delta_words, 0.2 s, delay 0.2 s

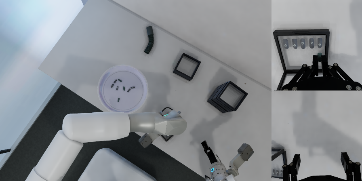R 310 1061 -109, 8 93 37, 63 24 -74, 72. L 127 1131 4, 0 100 0, -66 0 75, 6. Camera 1158, 0 99 13, 100 0 0

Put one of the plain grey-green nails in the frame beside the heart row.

R right 0 tipaway 0 L down 4 cw 1 open 15
